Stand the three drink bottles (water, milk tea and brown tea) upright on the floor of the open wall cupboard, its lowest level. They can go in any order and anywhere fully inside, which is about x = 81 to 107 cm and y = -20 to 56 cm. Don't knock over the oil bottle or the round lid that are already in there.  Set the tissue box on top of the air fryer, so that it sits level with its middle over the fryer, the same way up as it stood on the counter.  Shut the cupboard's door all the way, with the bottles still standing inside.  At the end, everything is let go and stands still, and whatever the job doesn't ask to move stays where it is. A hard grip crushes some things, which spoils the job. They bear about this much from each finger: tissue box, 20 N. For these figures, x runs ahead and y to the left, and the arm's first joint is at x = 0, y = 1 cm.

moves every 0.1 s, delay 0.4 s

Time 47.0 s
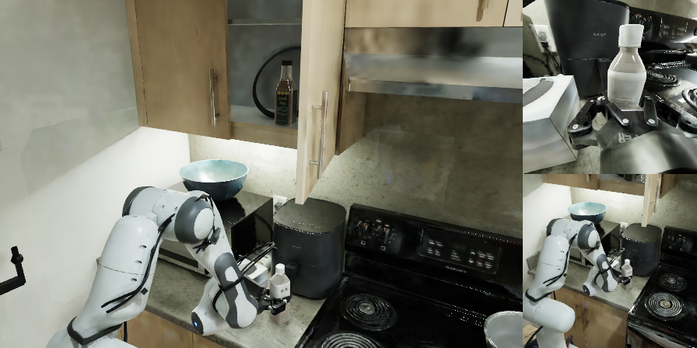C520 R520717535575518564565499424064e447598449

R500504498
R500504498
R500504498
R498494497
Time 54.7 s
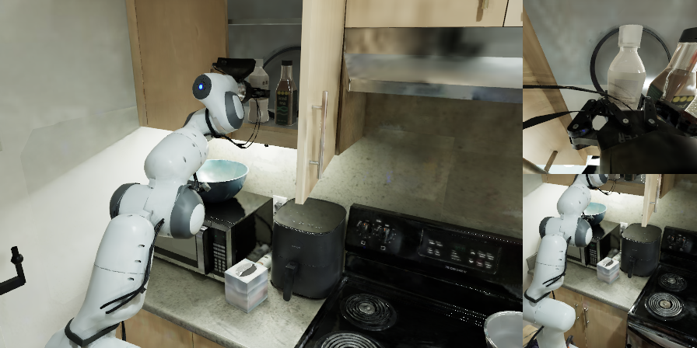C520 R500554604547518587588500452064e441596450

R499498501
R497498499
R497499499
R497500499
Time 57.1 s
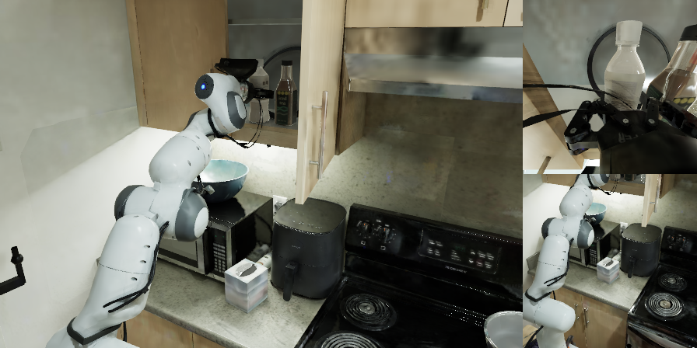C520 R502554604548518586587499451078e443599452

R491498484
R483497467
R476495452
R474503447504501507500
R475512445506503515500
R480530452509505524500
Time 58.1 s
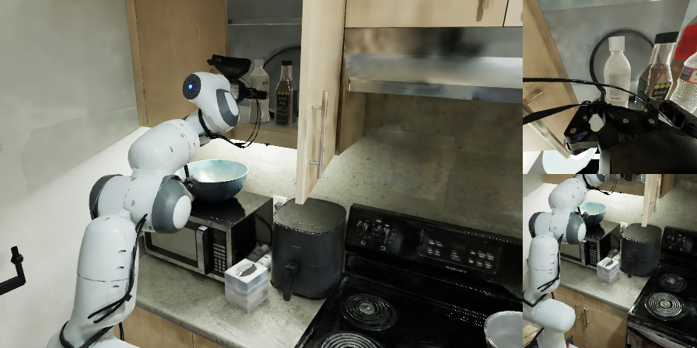C520 R495553591549518585585510449078e436585436

R487553482515507534500
R487551484514507533500
R486549486514507532500
R487548488514507532500
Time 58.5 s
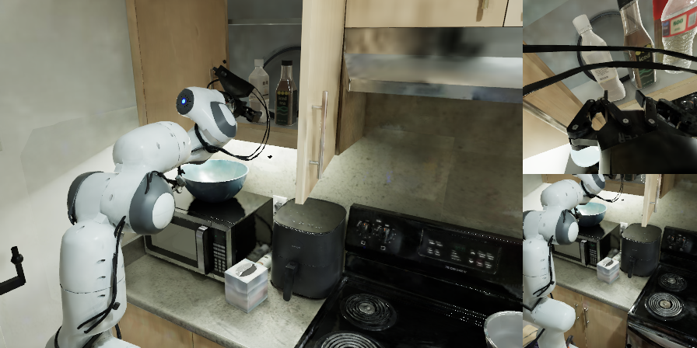C520 R493567582551522583571543445066e431579424

R487548490514508531500
R489548491513508531500
R489548492513508530500
R490547493513509530500
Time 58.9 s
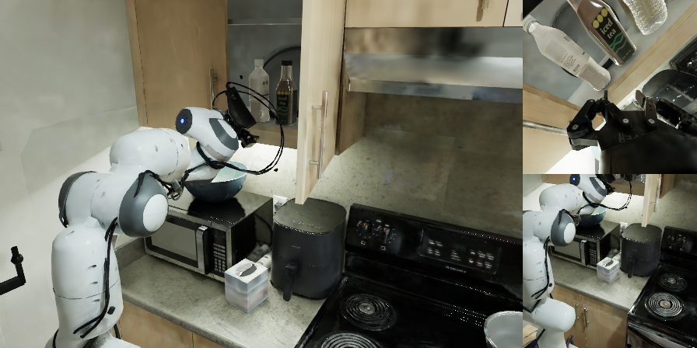C520 R493583577551527581545572447066e429578420

R491547493513509530500
R492547493513510529500
R492548493513510529500
R493549494513511529500
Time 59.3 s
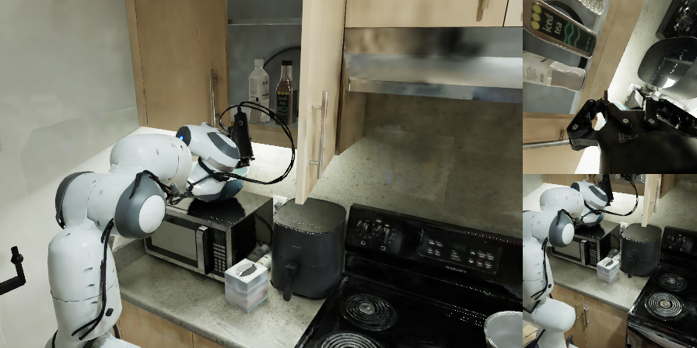C520 R492598574552532579517587454066e429577418

R493550494512511529500
R494551495512512528500
R494553495512512528500
R495554496511513527500
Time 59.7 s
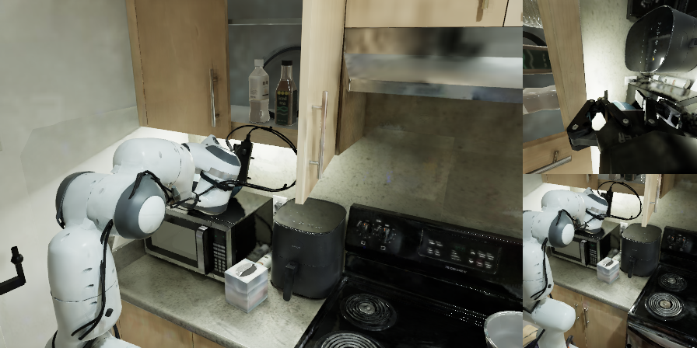C520 R491614571552537577484593466066e429577417

R496555496511513527500
R497555496511514526500
R499555495511515526500
R500555495511515525500
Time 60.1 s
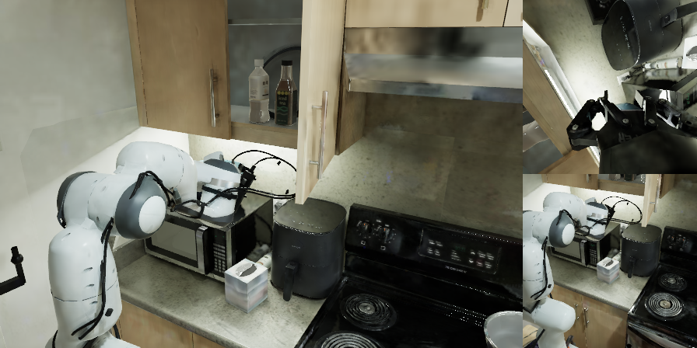C520 R491632566552543574449585486066e429577418

R500555495511515524500
R500556495511515524500
R500556496511515524500
R500556496511515524500
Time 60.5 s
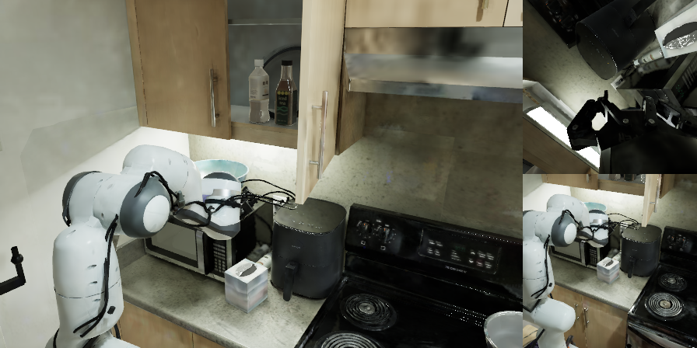C520 R490647563551548571429570504066e431578420

R500556497511516524500
R500557498511516524500
R501558498512516524500
R502558499512515523500
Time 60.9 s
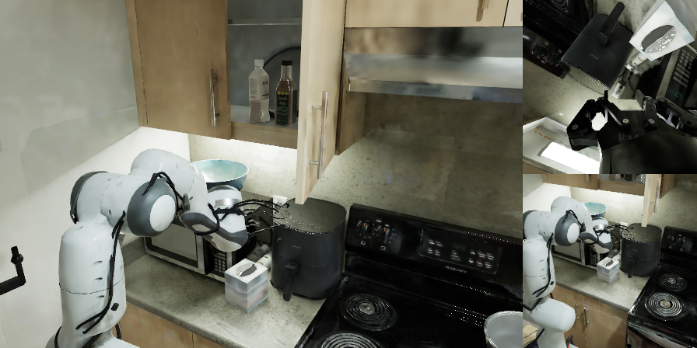C520 R491664558551552568416548526066e432579424

R503557499511515523500
R502547502509512519500
R501537504507508515500
R498522508505504509500
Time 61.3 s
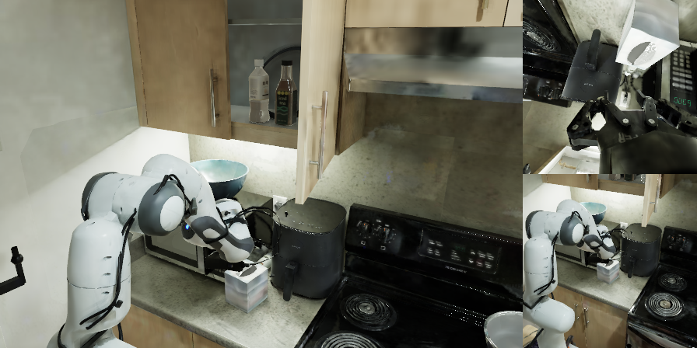C520 R493683553550557565415519549066e436582429

R496510510503500504500
R495503512
R495500512
R495500512
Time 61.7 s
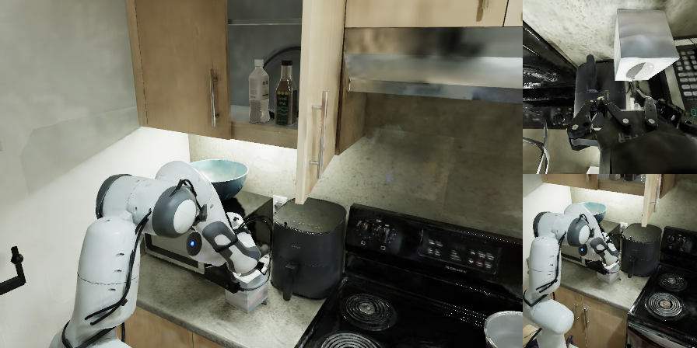C520 R495696550549560563421499562066e440585434

R496500511
R497501510
R499502508
R500503505
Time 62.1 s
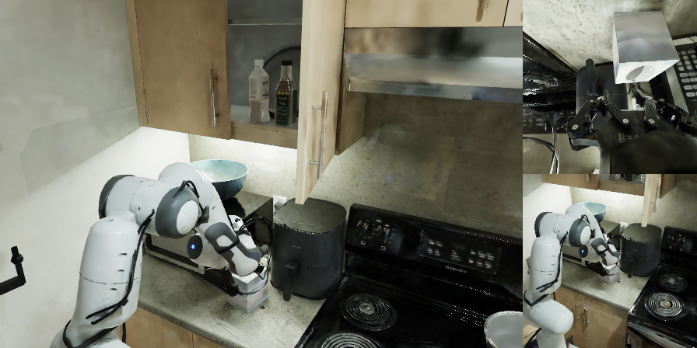C520 R495698550549560564423495564066e442586434

R500502502
hold
hold
hold
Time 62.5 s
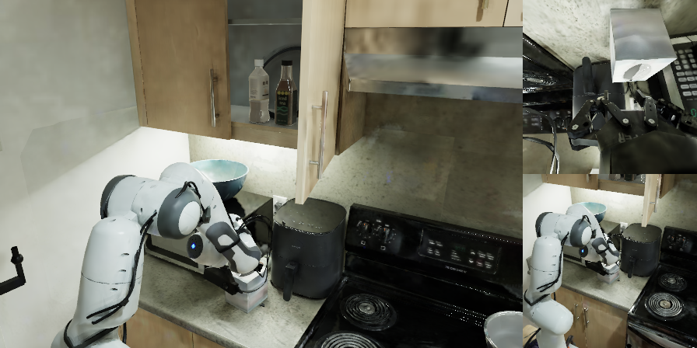C520 R494698552548559565422495562066e442586435

hold
hold
hold
hold
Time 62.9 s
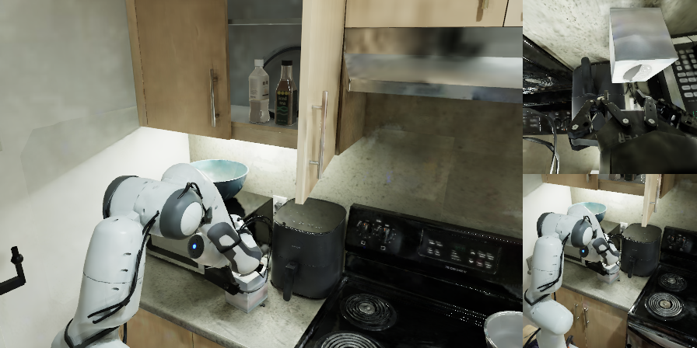C520 R494698553547559565422494562066e443587436

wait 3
R501506501
R503512504
R505522507500501501500
R507530510
R508534512
R508534512
R506531511502503501500
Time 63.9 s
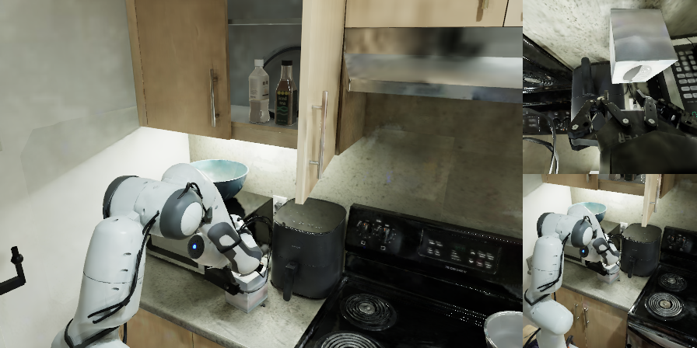C520 R494699553547560565421495561066e444587436

R505528510502503501500e522517511
R504519509502502501500e518513507
R504512507
R506507505
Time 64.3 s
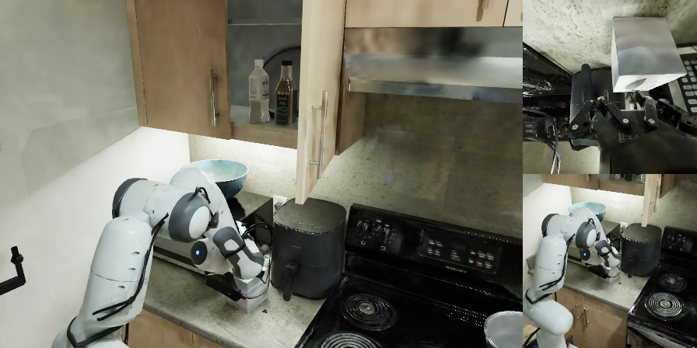C520 R495707554546561564421496561066e447590439

R505504506
R503503506502501498464
R502504505501501498464
R502505504501501499466
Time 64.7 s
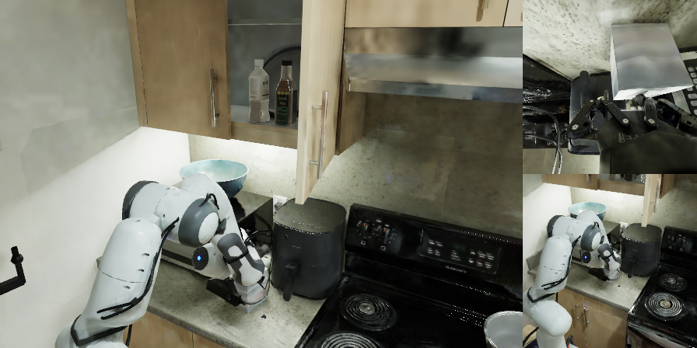C520 R495712555546562564422494562066e451593441

R502504502501501500476
R502503501500501500485
R501501501500501500495
hold
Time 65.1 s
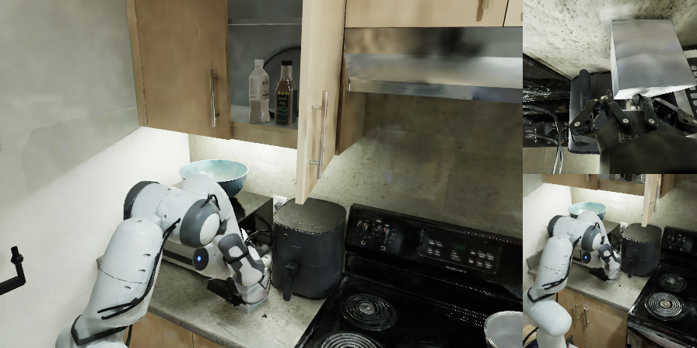C520 R496712555547560564422495562049e451594441

hold
hold
hold
hold
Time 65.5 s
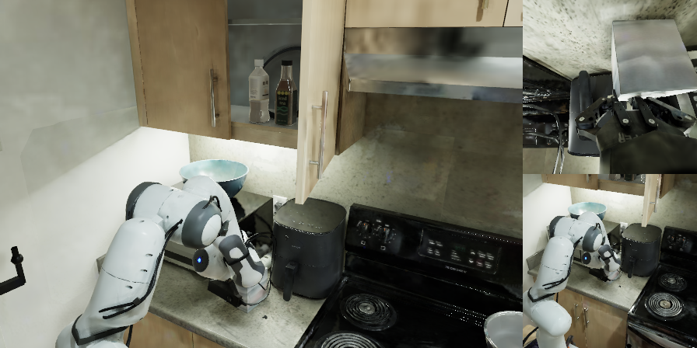C520 R496713556547560564422495563030e452594442

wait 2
R499498499502500502500
R498498500503500504500
R499497499505500506500
R500497499507499508500e522502486
R502497497507499510500e528503483
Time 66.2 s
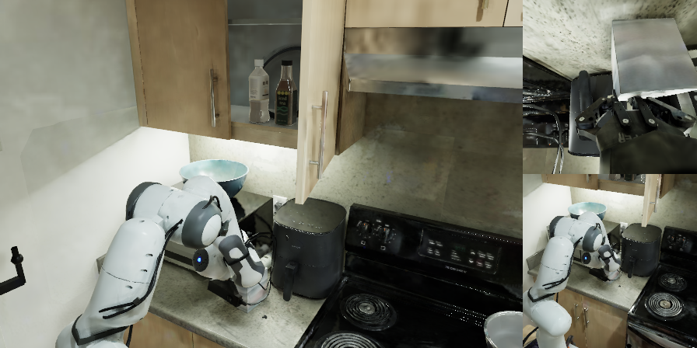C520 R497713556548560564423494563030e452594442

R504498495507500511500
R508494490506500509500
R506488488504500508500
R504480486502500505500e509491476
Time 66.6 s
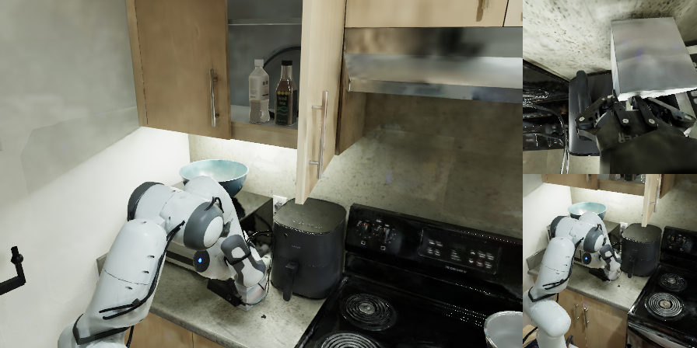C520 R496712557545559567422489562030e454595440

R503473484501501502500e502486474
R501456480498502498500
R500444474496504494500
R495429474495503492500
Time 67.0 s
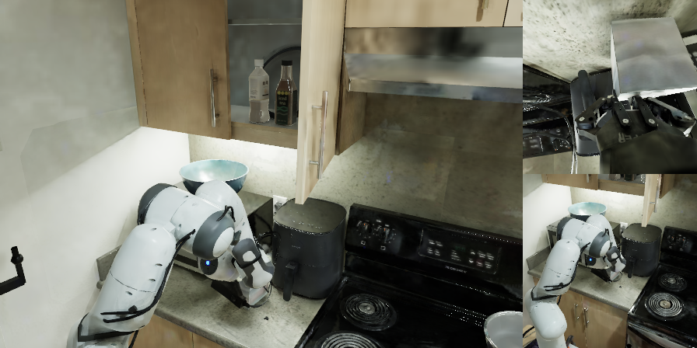C520 R499710556542558569424481562030e460595436

R491418473495503490500
R493416473495503491500
R495417474496503491500
R498422476497502493500
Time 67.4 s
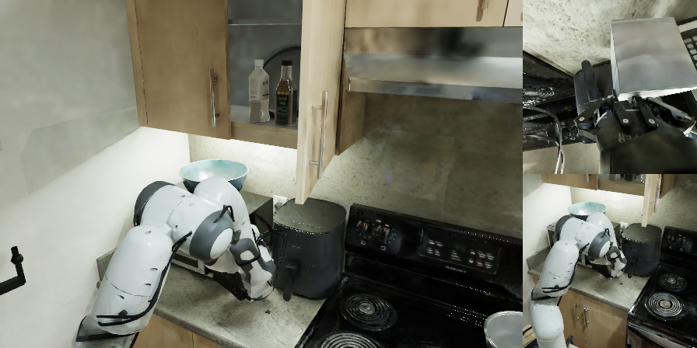C520 R501699554545558568426482565030e458591430

R500427478498501494500
R503432482498500496500
R505436485499499497500
R509440489500498497500
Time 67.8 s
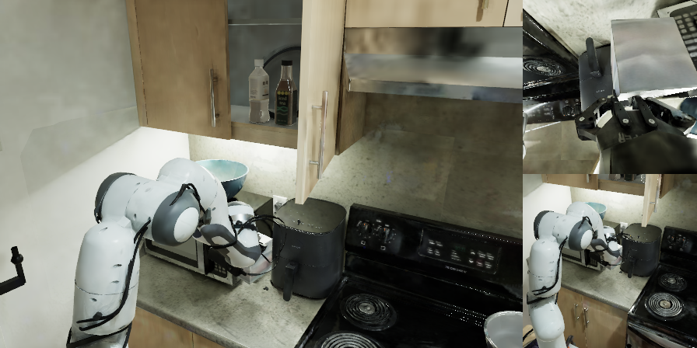C520 R500676551552557564427490568030e442581423

R512443492500498498500
R518448496501498498500
R521452500501497499500
R527458507501497499500
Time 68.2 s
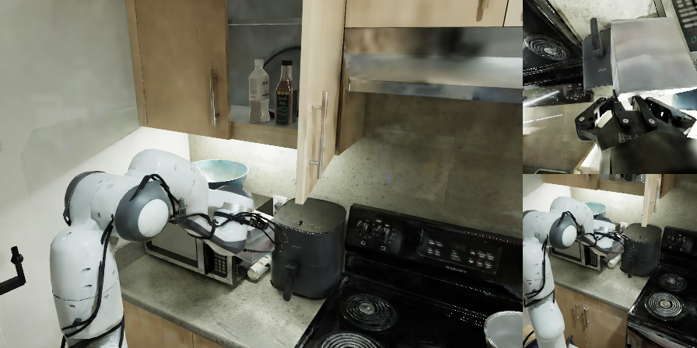C520 R501657549554556563427493568030e432577417

R531463514501496499500
R537472521500496499500
R543481528499495499500
R548493531498495499500
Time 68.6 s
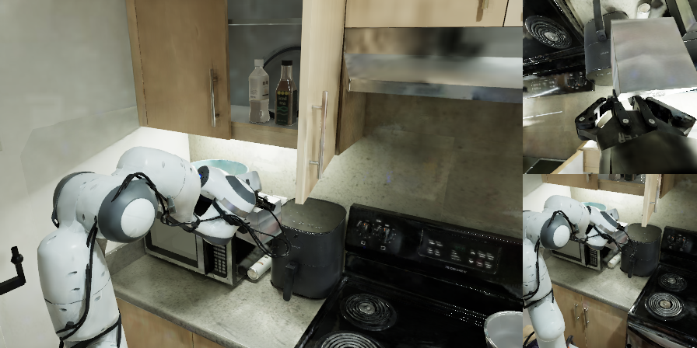C520 R508639550554554564427494568030e428576414

R552501533498494499500
R547505529498495499500
R542506525498495499500
R528503518499497499500
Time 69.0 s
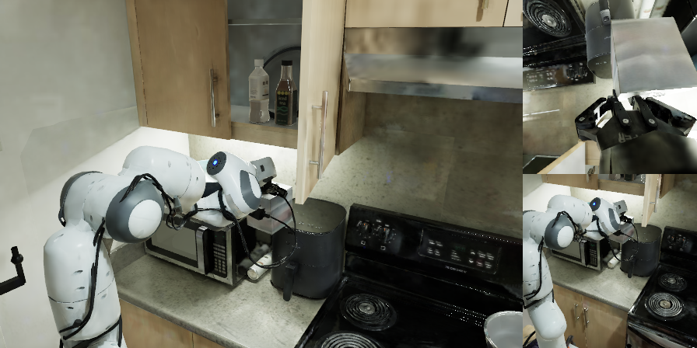C520 R518629553553554566425494565030e431577416

R516499513
R507496509
R502494506
R501495504
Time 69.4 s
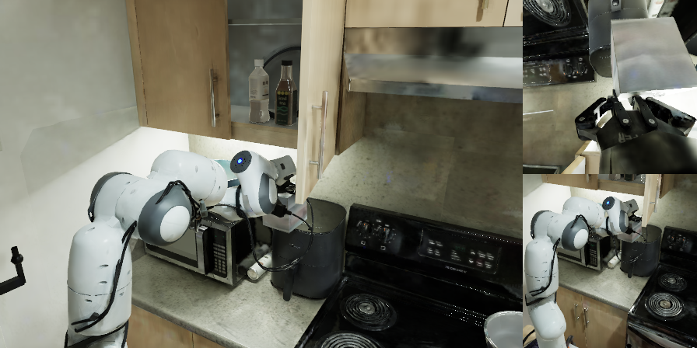C520 R530631558550555567422496562030e441580421

R502496502
R502497501
R502499501
hold
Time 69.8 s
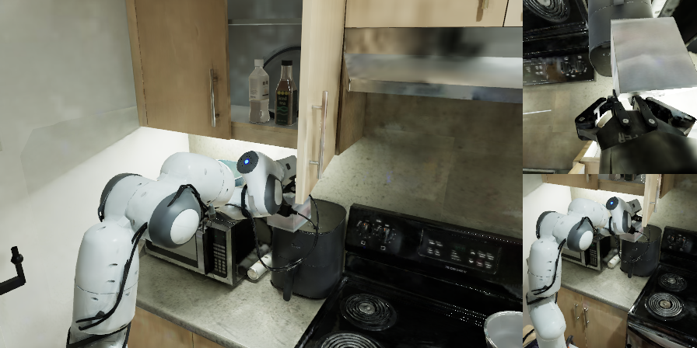C520 R534632561550555568421497561030e445582423

hold
hold
hold
hold
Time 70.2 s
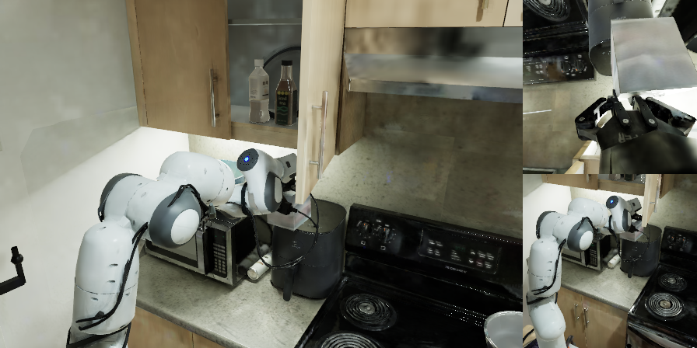C520 R534631561550555567421497561030e445582423

hold
hold
R505501506
R509502512
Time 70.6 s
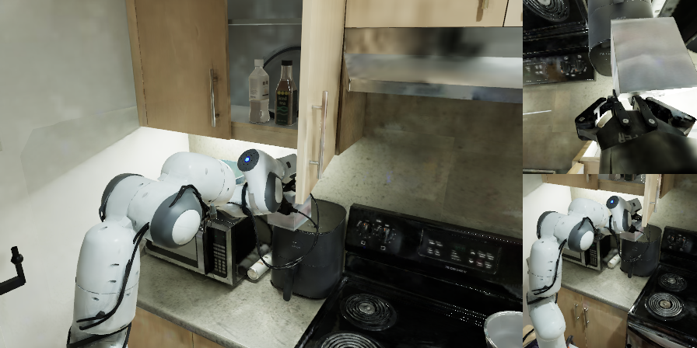C520 R534631561550555567421497561030e446583424

R518504524
R525507535
R529508545
R532510550
R528511547
R524512541
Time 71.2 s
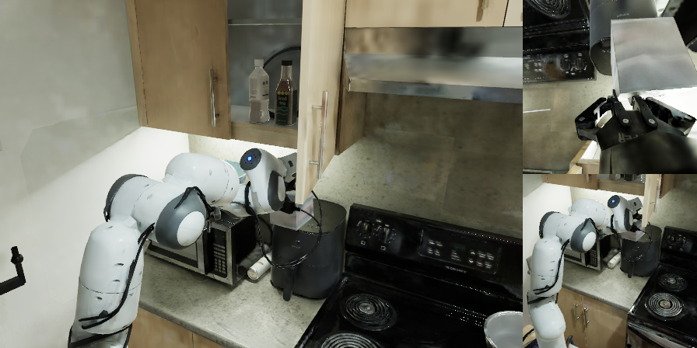C520 R536631563550555567420499560030e447584425

R517512531
R511512523
R506511516
R502511512
